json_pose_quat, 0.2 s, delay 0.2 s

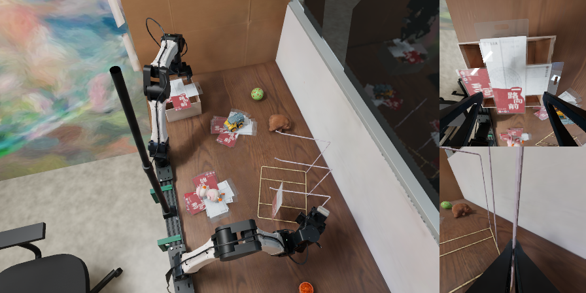R 568 -175 149, 78 61 -16, 62 -79 -1, 3. L 155 603 171, -1 1 -100, 100 1 -1, 91. Camera 101 -458 1240, 13 51 -85, 97 -24 0
{"right": {"position": [0.568, -0.175, 0.149], "rotation": [0.216, -0.721, -0.244, -0.611], "gripper": 0.003}, "left": {"position": [0.155, 0.603, 0.171], "rotation": [0.008, -0.702, -0.712, 0.001], "gripper": 0.091}}

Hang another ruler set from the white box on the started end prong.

{"right": {"rotation": [0.217, -0.721, -0.243, -0.611], "gripper": 0.000}, "left": {"position": [0.149, 0.609, 0.154], "rotation": [-0.002, -0.681, -0.732, 0.006]}}
